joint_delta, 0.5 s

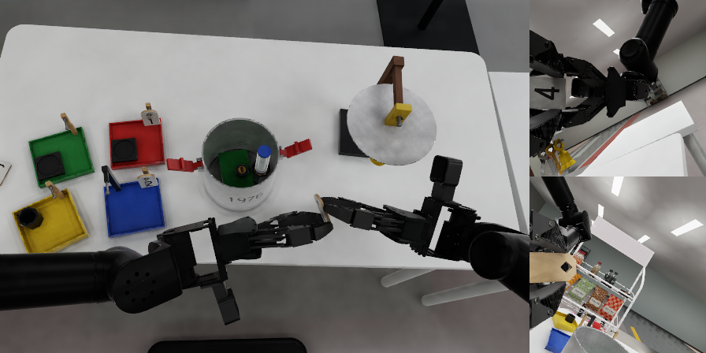R joints -40 -68 80 -90 -106 13 68, 388 -149 256, 17 97 16, 51 5 -86, 35. L joints -58 37 -110 -105 -63 19 26, 364 -145 242, 21 -98 5, 52 7 -85, 35. Camera 168 21 962, 36 -9 -93, -2 -100 8

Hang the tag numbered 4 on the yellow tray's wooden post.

R500500500500500500500465 L498500500501501497501465
